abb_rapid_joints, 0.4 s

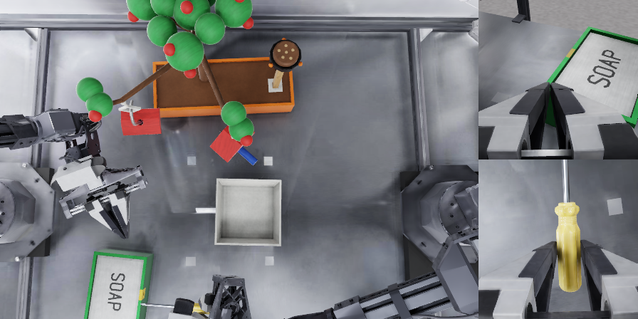R joints 24 22 -3 -21 47 43, -174 48 136, 5 48 -88, 99 -12 -1, 18. L joints 38 9 54 112 -83 -26, -39 195 128, -89 -37 -27, -38 92 -1, 0. Camera -6 -5 883, 14 -2 -99, 0 -100 2
T_ROB_R: MoveAbsJ [24.5,22.3,-3.0,-21.0,47.2,43.2], vmax, fine, tool0;
T_ROB_R: g_MoveTo 17.9;
T_ROB_L: MoveAbsJ [37.7,9.0,53.5,111.7,-83.3,-26.3], vmax, fine, tool0;
T_ROB_L: g_MoveTo 0.0;

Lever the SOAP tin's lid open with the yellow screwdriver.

T_ROB_R: MoveAbsJ [23.4,28.2,-5.2,-15.8,48.7,39.4], vmax, fine, tool0;
T_ROB_R: g_MoveTo 3.2;
